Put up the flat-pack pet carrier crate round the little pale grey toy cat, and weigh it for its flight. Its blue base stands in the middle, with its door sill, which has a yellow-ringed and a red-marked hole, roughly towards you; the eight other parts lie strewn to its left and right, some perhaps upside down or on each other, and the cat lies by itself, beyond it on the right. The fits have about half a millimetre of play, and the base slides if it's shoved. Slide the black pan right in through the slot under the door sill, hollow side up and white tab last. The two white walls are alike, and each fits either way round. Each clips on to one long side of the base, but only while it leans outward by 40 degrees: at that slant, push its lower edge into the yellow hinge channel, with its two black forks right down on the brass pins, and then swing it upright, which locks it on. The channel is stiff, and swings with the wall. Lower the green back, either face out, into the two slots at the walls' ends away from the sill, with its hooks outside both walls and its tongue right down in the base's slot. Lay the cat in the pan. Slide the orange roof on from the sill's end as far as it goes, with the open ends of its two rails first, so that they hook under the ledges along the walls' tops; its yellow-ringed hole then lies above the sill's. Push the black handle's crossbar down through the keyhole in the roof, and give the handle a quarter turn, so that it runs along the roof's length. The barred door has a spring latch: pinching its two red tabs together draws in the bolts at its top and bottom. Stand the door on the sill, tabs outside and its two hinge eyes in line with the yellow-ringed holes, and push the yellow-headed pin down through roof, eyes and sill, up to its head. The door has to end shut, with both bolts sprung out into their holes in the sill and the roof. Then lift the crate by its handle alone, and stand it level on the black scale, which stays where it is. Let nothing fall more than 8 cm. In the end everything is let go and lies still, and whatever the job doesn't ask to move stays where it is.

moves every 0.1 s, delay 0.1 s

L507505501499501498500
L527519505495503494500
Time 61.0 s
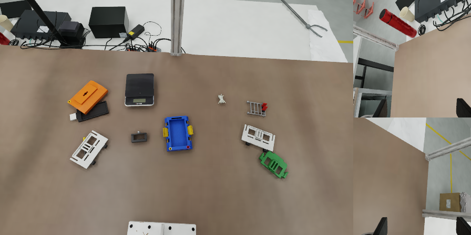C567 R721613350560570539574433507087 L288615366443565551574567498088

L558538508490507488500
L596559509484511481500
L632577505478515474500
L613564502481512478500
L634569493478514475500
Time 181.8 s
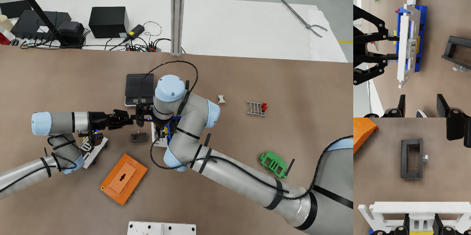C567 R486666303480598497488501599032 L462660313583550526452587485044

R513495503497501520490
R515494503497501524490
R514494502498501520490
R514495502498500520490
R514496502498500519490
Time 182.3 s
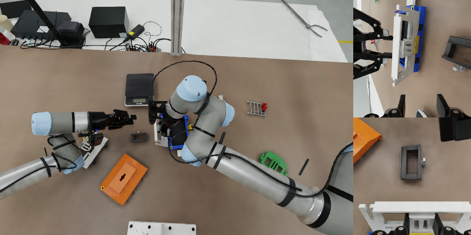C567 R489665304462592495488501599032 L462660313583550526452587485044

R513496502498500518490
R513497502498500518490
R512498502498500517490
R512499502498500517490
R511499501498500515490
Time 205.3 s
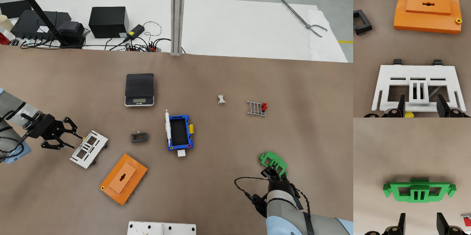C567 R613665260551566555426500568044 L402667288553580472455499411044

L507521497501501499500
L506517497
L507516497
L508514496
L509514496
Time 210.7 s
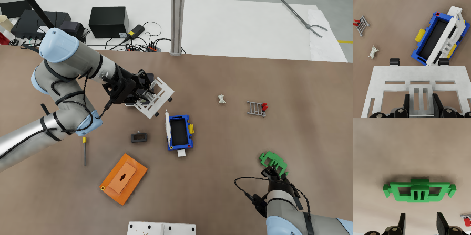C567 R613665260551566555426500568044 L484628328558581510435553446032

L587406520525509499490
L582404516524508500490
L570414512521507500490
L551436507515505500490
L531460503510503500490
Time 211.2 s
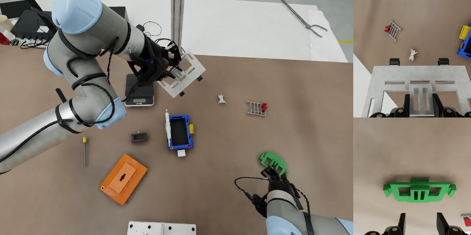C567 R613665260551566555426500568044 L509602334560577524431564467032

L517478500505502500490
L509489499
L506495498
L504497498
L503498498
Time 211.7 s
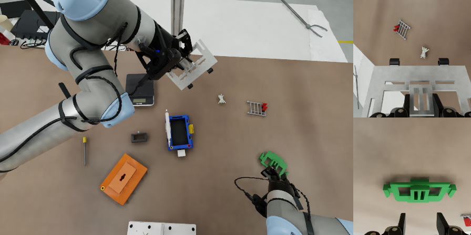C567 R613665260551566555426500568044 L514594335560575528430566472032

L503499498
L502499498
L502499498
L502499498
L502499499
L502499499
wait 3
L501501499
L502505500501502501490
L504509500502504503490
L507516501503507505490
L510522502505510508490
L512529502506514510490
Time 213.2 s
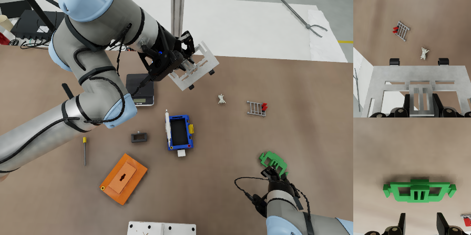C567 R613665260551566555426500568044 L516595335559576527428565476032

L515534501507517512490
L517540501508520514490
L519544499508523516490
L520548498508526517490
L521551496508528518490
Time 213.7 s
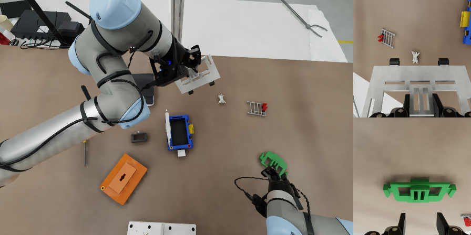C567 R613665260551566555426500568044 L521606335554581522417556494032

L521554494508531518490
L521556491508533518490
L521557489508535518490
L521557486507537518490
L520557484506538517490
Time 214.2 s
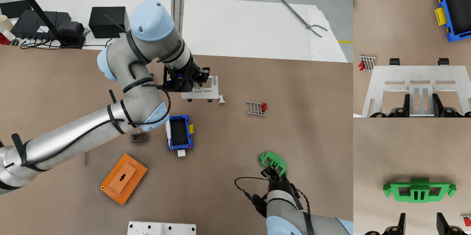C567 R613665260551566555426500568044 L527622333543589514412539527032

L519555481505539517490
L517554479504539516490
L516552477503539515490
L514549476502539514490
L513547475501538512490
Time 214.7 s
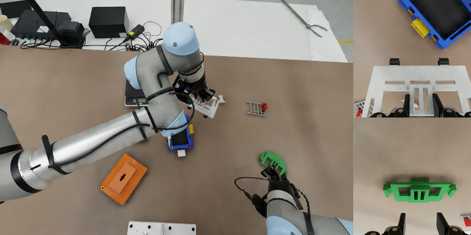C567 R613665260551566555426500568044 L533638328531595504425521562032

L511543474500537511490
L510540474499535510490
L508536474499533509490
L507532475498531508490
L505528477498528507490
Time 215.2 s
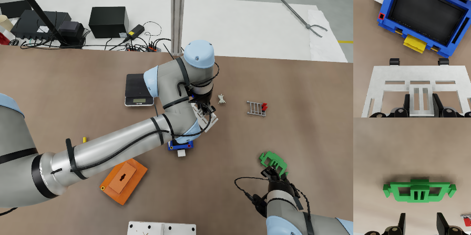C567 R613665260551566555426500568044 L537651320519598495451514586032

L504524479498524506490
L503520482498520505490
L502516485498516503490
L501512489499512502490
L501508493499507501490
